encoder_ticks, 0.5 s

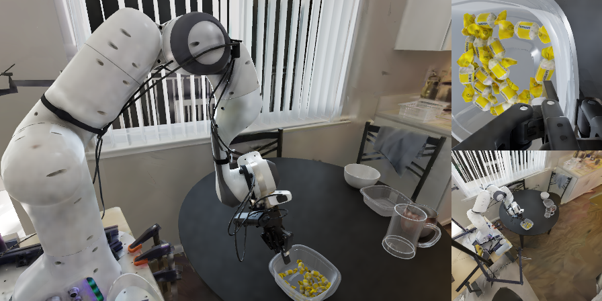R joints -2 43 -5 -121 -72 149 60, 508 -145 37, 3 -56 -83, -3 83 -56, 15. Camera 38 -508 652, 52 76 -40, 83 -56 0
2020,2540,1988,676,1228,3739,2731,15

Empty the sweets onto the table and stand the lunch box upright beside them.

1943,2380,2090,558,1390,3775,2554,0
